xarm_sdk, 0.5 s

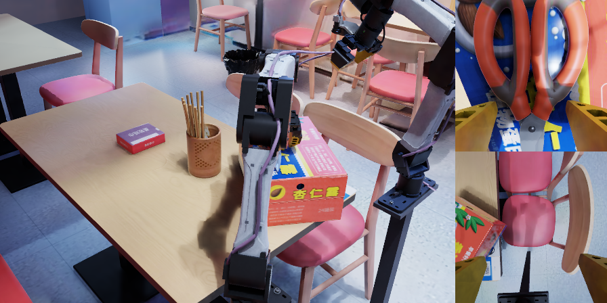R 274 -357 294, 44 -1 -90, -2 -100 0, 94. L 257 -42 157, 15 -15 -98, -70 -72 0, 69. Camera -406 728 729, 64 -58 -51, -67 -74 0
right.set_servo_cartesian([273.5, -356.7, 294.2, 179.7, -26.0, -0.9])
right.set_gripper_position(850)
left.set_servo_cartesian([257.1, -41.5, 157.4, 179.9, -12.2, -44.3])
left.set_gripper_position(620)

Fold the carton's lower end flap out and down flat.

right.set_servo_cartesian([275.4, -331.8, 283.9, 179.1, -24.1, 3.2])
right.set_gripper_position(706)
left.set_servo_cartesian([247.1, -4.8, 202.8, 178.7, -10.7, -42.0])
left.set_gripper_position(518)
